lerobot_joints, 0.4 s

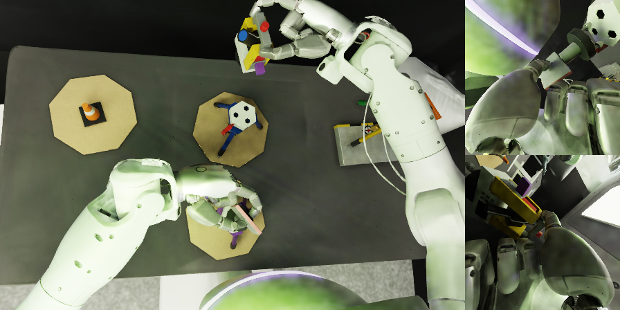R joints 78 -25 30 54 -68 27 14, 616 -25 347, -10 90 -42, -99 -11 0, 61, tips -58 -55 202, -57 -128 201, -29 -73 101, -9 -77 96, 11 -85 87. L joints 37 -49 46 107 -80 41 26, 280 20 256, -69 -63 -37, 68 -73 -4, 11, tips -41 86 191, -42 106 192, -23 80 98, -2 81 92, 15 86 84. Camera 324 163 857, 14 -20 -97, -11 -98 19
{"right_j1.pos": 77.8, "right_j2.pos": -24.9, "right_j3.pos": 30.2, "right_j4.pos": 54.2, "right_j5.pos": -68.5, "right_j6.pos": 26.6, "right_j7.pos": 14.2, "right_grip.pos": 65, "right_thumb_x.pos": -57.7, "right_thumb_y.pos": -54.6, "right_thumb_z.pos": 202.0, "right_index_x.pos": -56.5, "right_index_y.pos": -128.0, "right_index_z.pos": 201.1, "right_middle_x.pos": -29.1, "right_middle_y.pos": -73.5, "right_middle_z.pos": 100.8, "right_ring_x.pos": -9.0, "right_ring_y.pos": -76.8, "right_ring_z.pos": 96.0, "right_little_x.pos": 10.5, "right_little_y.pos": -84.5, "right_little_z.pos": 87.1, "left_j1.pos": 36.7, "left_j2.pos": -49.1, "left_j3.pos": 46.4, "left_j4.pos": 107.0, "left_j5.pos": -80.0, "left_j6.pos": 41.1, "left_j7.pos": 25.6, "left_grip.pos": 12, "left_thumb_x.pos": -40.7, "left_thumb_y.pos": 86.3, "left_thumb_z.pos": 191.2, "left_index_x.pos": -42.0, "left_index_y.pos": 106.2, "left_index_z.pos": 191.6, "left_middle_x.pos": -23.2, "left_middle_y.pos": 80.1, "left_middle_z.pos": 98.2, "left_ring_x.pos": -2.3, "left_ring_y.pos": 81.1, "left_ring_z.pos": 92.5, "left_little_x.pos": 15.0, "left_little_y.pos": 85.7, "left_little_z.pos": 84.0}

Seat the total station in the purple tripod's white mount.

{"right_j1.pos": 77.7, "right_j2.pos": -24.9, "right_j3.pos": 30.1, "right_j4.pos": 54.2, "right_j5.pos": -68.5, "right_j6.pos": 26.6, "right_j7.pos": 14.2, "right_grip.pos": 51, "right_thumb_x.pos": -57.7, "right_thumb_y.pos": -54.6, "right_thumb_z.pos": 202.0, "right_index_x.pos": -56.5, "right_index_y.pos": -128.0, "right_index_z.pos": 201.1, "right_middle_x.pos": -29.1, "right_middle_y.pos": -73.5, "right_middle_z.pos": 100.8, "right_ring_x.pos": -9.0, "right_ring_y.pos": -76.8, "right_ring_z.pos": 96.1, "right_little_x.pos": 10.5, "right_little_y.pos": -84.6, "right_little_z.pos": 87.1, "left_j1.pos": 38.0, "left_j2.pos": -48.8, "left_j3.pos": 44.9, "left_j4.pos": 107.3, "left_j5.pos": -79.3, "left_j6.pos": 37.5, "left_j7.pos": 23.1, "left_grip.pos": 0, "left_thumb_x.pos": -40.8, "left_thumb_y.pos": 86.0, "left_thumb_z.pos": 191.4, "left_index_x.pos": -41.9, "left_index_y.pos": 106.0, "left_index_z.pos": 191.6, "left_middle_x.pos": -23.2, "left_middle_y.pos": 80.1, "left_middle_z.pos": 98.2, "left_ring_x.pos": -2.3, "left_ring_y.pos": 81.2, "left_ring_z.pos": 92.4, "left_little_x.pos": 15.0, "left_little_y.pos": 85.7, "left_little_z.pos": 84.0}
